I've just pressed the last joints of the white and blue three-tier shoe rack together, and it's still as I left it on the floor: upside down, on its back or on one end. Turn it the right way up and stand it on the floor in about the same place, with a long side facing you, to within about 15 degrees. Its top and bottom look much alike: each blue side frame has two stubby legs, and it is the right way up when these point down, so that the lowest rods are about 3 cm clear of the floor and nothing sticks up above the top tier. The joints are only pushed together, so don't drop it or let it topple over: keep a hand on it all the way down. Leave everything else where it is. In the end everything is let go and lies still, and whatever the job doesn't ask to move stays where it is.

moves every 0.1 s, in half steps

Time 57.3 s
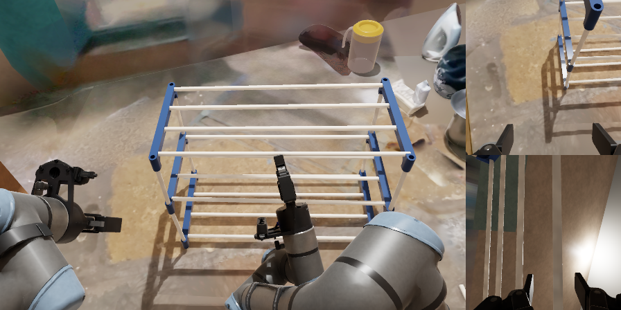C549 R512662390480434572498427432051 L417661347503587549600502490088

R510534463
R508532468
R508530468
R509528470
R507526472
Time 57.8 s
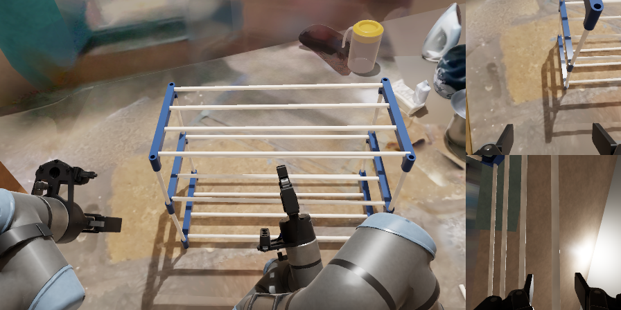C549 R513667385480434572498427432051 L417661347503587549600502490088

R507524474
R507522476
R505522478
R505520480
R505516484
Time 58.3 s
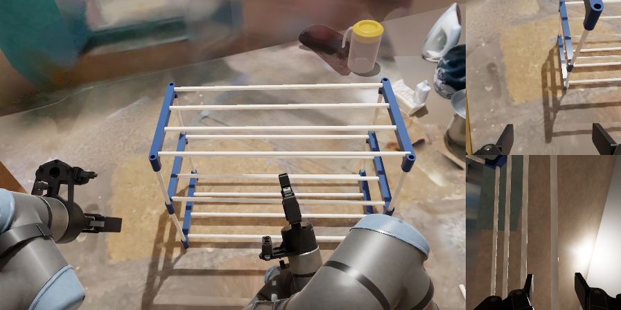C549 R514670381480434572498427432051 L417661347503587549600502490088

R503514484
R503514486
R503512486
R503512488
R503510488
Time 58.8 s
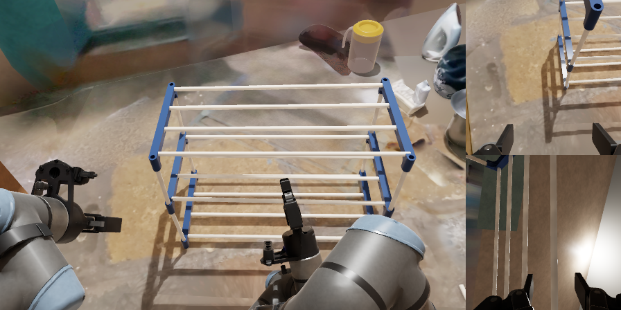C549 R515672379480434572498427432051 L417661347503587549600502490088

R504510490
R502510490
R502508492
R502508492
R502506492
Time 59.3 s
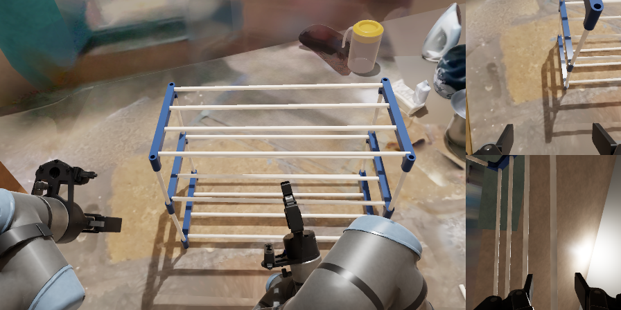C549 R515673378480434572498427432051 L417661347503587549600502490088

R502506494
R502506494
R502506494
R502506494
R502506492
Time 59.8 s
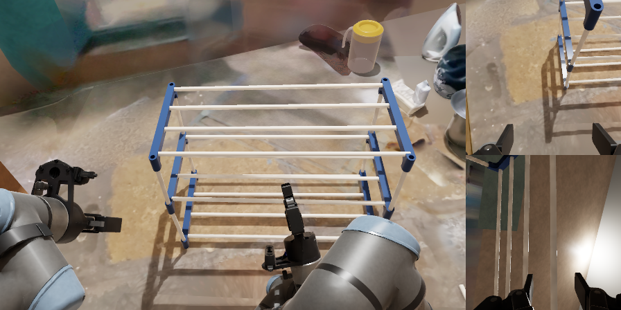C549 R516674377480434572498427432051 L417661347503587549600502490088

R502506492
R502506492
R502506494
R500506496
R500504498
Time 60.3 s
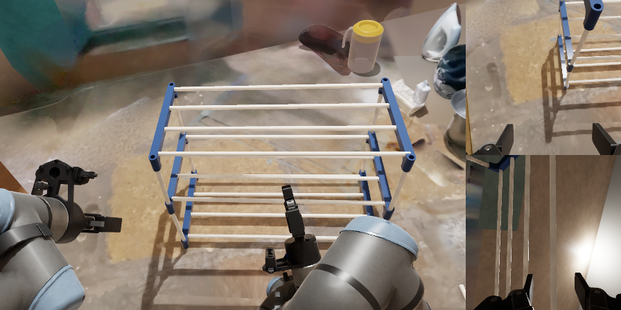C549 R516675376480434572498427432051 L417661347503587549600502490088

hold
hold
hold
hold
hold
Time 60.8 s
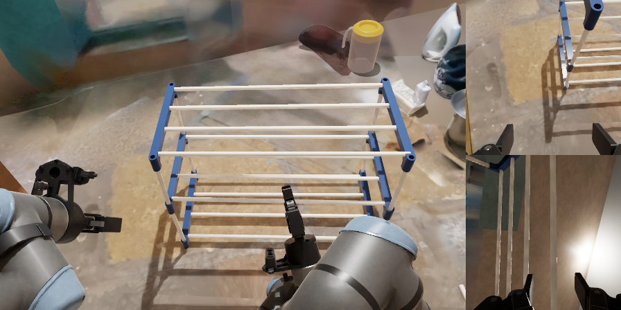C549 R516675376480434572498427432051 L417661347503587549600502490088

hold
hold
hold
hold
hold
